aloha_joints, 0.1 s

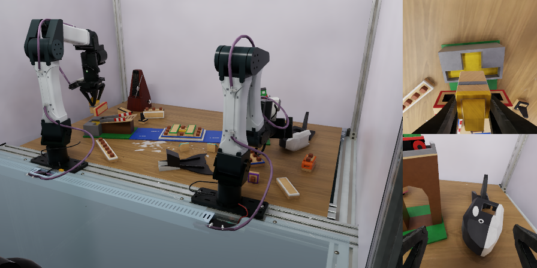R joints -5 91 12 69 1 -8, 369 -342 112, 98 -11 -16, -9 -99 14, 89. L joints 13 91 79 -76 0 -92, 276 371 135, 2 1 -100, 97 26 2, 30. Camera -722 -550 503, 85 38 -37, 41 -91 0
[0.233, 1.591, 1.376, -1.330, -0.008, -1.599, 0.34, -0.093, 1.588, 0.218, 1.211, 0.012, -0.135, 1.00]

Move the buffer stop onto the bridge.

[0.269, 1.614, 1.340, -1.271, -0.019, -1.616, 0.20, -0.093, 1.588, 0.218, 1.211, 0.012, -0.135, 1.00]
